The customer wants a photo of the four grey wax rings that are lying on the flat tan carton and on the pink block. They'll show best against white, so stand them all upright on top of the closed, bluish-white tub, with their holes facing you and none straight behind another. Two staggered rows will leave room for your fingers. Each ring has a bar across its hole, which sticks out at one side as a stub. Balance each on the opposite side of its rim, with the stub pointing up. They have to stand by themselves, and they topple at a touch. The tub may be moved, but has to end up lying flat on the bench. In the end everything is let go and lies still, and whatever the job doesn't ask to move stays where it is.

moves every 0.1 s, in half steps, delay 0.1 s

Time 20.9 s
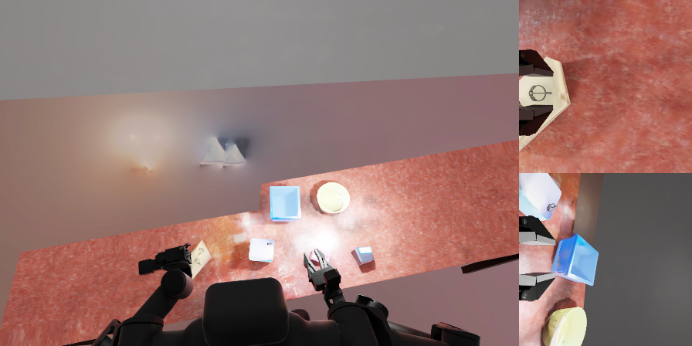C565 R545796313468531589594500534032e617725231 L431824304502600500480501598034e400759231

hold
hold
L499500503500498500500
L499500506500496500500
L500502504
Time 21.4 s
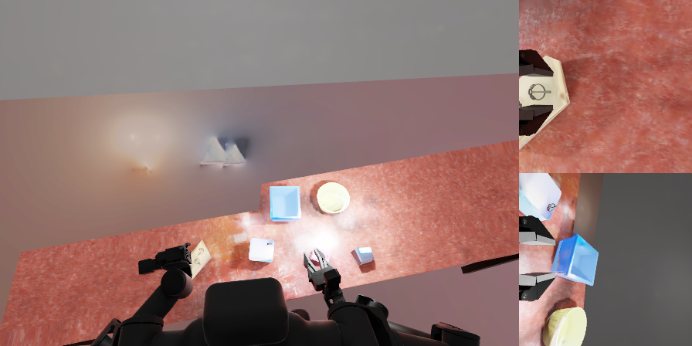C565 R545796313468531589594500534032e617725231 L431824304502600500479500598034e399759232

L501506502e479488520
L500508500e473484524
L498504501
L503504501
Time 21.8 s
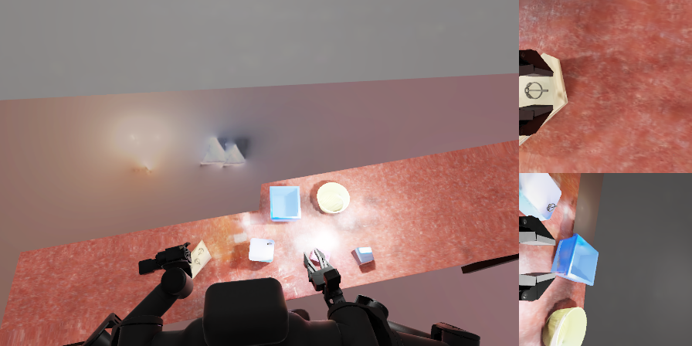C565 R545796313468531589594500534032e617725231 L430825305502600500478501598034e396757235

L502506499
L500500500
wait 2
L499496498
L501496497
hold
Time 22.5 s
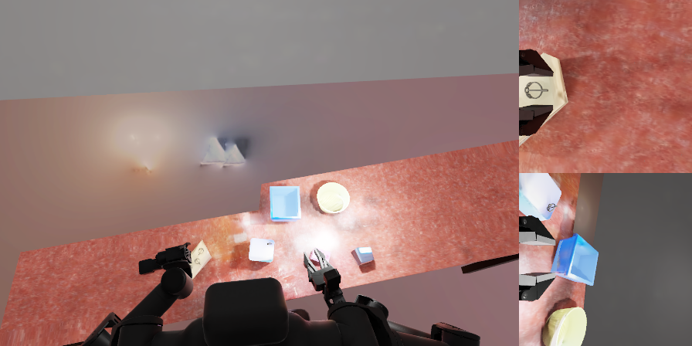C565 R545796313468531589594500534032e617725231 L430825305502600500478500598034e396757235

hold
hold
L499498498500500500495
L500498500500500500495
L500498500500500500494
